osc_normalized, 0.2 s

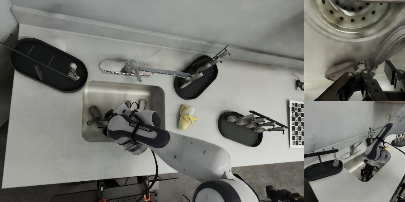R 484 91 23, 1 52 -86, -99 11 5, 30. Camera 441 204 1018, 15 -36 -92, -4 -93 36

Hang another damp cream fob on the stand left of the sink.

[0.000, 0.002, -0.002, 0.000, 0.000, 0.000, 0.30]
